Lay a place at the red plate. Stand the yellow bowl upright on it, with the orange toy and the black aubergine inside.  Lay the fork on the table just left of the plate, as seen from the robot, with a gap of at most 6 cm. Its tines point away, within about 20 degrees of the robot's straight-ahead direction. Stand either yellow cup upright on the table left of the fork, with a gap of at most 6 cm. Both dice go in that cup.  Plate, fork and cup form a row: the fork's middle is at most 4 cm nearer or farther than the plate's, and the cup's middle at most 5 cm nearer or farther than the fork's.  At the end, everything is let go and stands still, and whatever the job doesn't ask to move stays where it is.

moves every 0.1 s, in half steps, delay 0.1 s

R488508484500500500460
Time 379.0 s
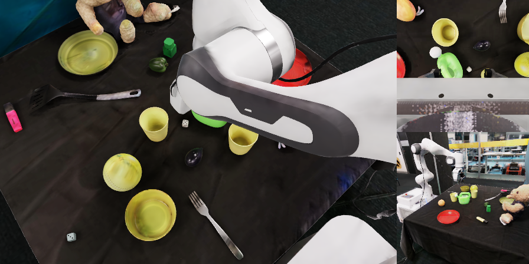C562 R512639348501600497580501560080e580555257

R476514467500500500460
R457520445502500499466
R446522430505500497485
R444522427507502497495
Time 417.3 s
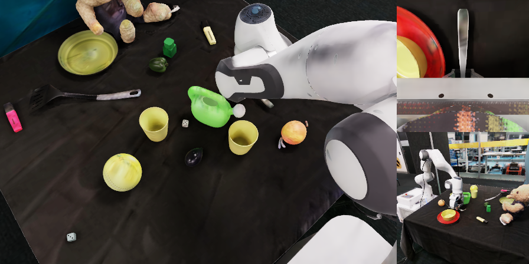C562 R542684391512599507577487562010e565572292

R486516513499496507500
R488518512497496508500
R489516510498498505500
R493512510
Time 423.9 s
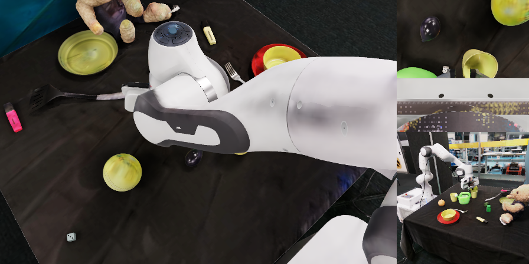C562 R484665352489599499599511499026e562563273

R497494503
R498496501
hold
hold
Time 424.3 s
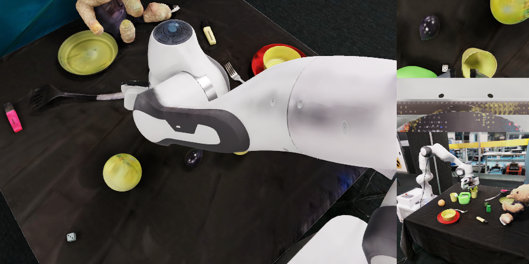C562 R484664352489599500599511499026e562563273

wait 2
R500514500
R498528501
R498526501
R496532502
R495532504
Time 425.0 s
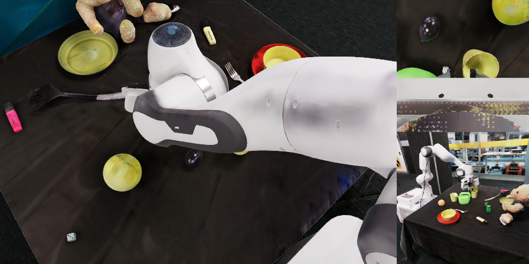C562 R484666352490599498599510499026e561563274

R494532505
R493526503
R495524503
R494522501
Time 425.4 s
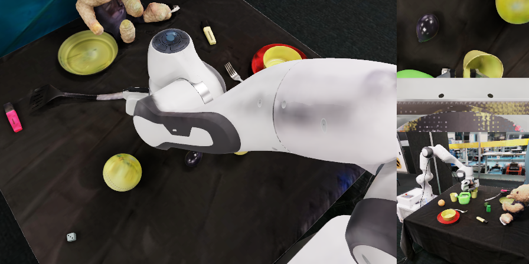C562 R484670352491600498600509499026e559565275

R494522501
R494522501
R496518500
R496514500
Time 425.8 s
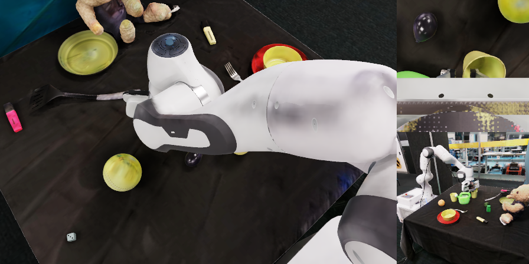C562 R483673352491600499600509499026e558565276

R496508500
R496504500
R496504500
R496504500
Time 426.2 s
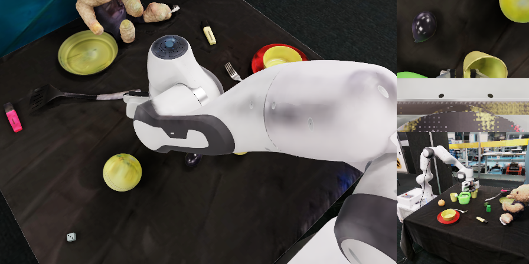C562 R483674352491600499600509499026e557566276

R497504499
R498504496
R500504496
R500502496
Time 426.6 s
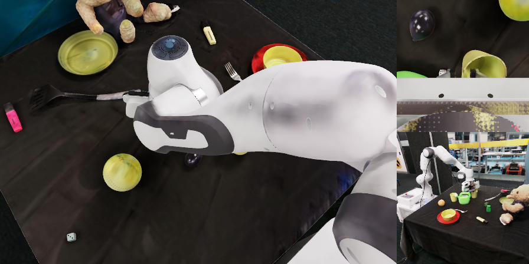C562 R483674353490600500600510499026e557566277

R502500495
R503500497
R503500497
R504498498
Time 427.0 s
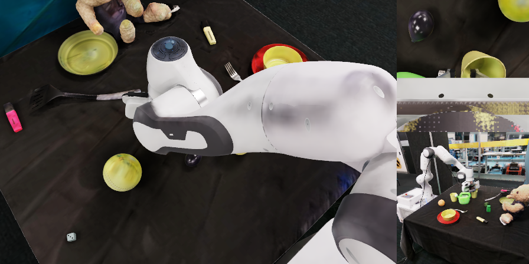C562 R482674352490600500599510499026e557566277

R504498498
R504498498
R504496498
R503496501500498500495
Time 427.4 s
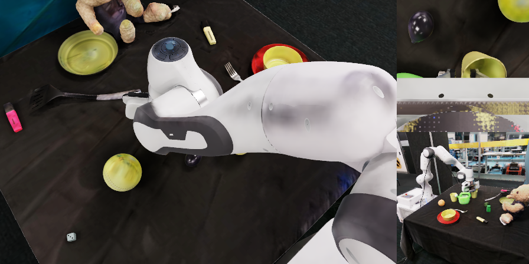C562 R482675352490599499599510498026e557566277

R503496501500500500495
R503496501500500500492
R502496499500500500492
R501496497500500500492
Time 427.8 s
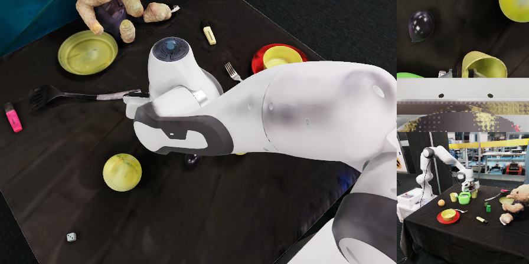C562 R483675352490599499599510499017e557566277

R501496497500500500493
R501496497500500500495
R502496499500500500495
R502498499500500500495
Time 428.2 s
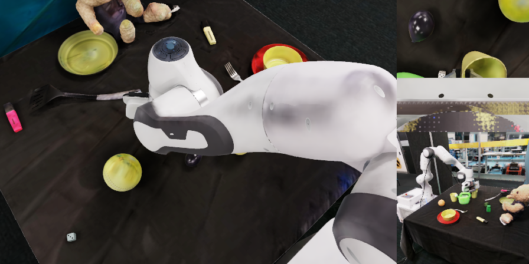C562 R482674352489599499599511499006e557566277

hold
hold
hold
R500500500500500500506
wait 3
R500480500
R500458500
R493436523
R485420549
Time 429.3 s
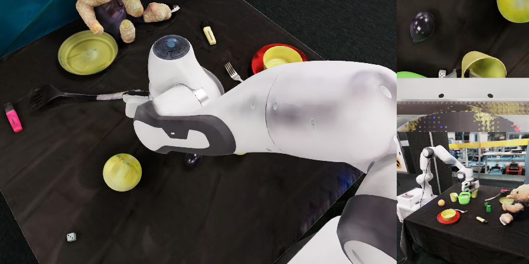C562 R483672352489599500599511499005e558565276

R486422575499508498500
R489436595501512497500
R492454598501516497500
R507474600500518496500
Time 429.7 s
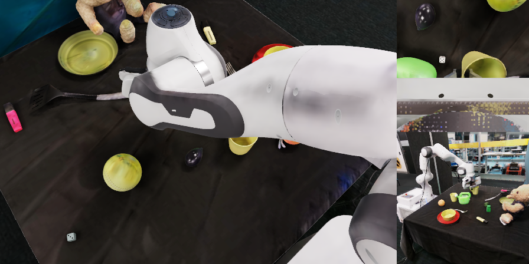C562 R483660360487599500599513496005e560564276

R514486602500522496500
R519494599497524495500
R530498594497524495500
R539500590498524496500
